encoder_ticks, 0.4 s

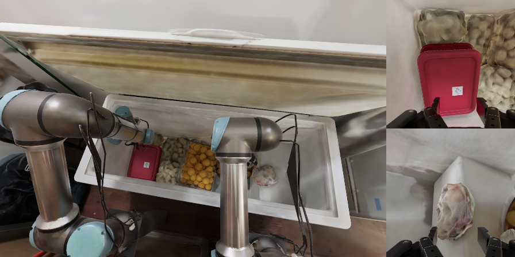R joints 97 -14 94 -122 -139 44, 428 -312 324, -39 -80 -45, 1 48 -87, 64. L joints 89 -39 116 -151 -90 -179, 441 420 400, -28 0 -96, -3 -100 1, 60. Camera 182 -47 1456, 36 12 -92, 15 -99 -7
3148,1886,3115,655,466,2546,64,3058,1601,3372,332,1024,6,60

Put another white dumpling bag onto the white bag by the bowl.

3123,1957,3025,809,459,2670,65,3058,1601,3372,332,1024,6,60
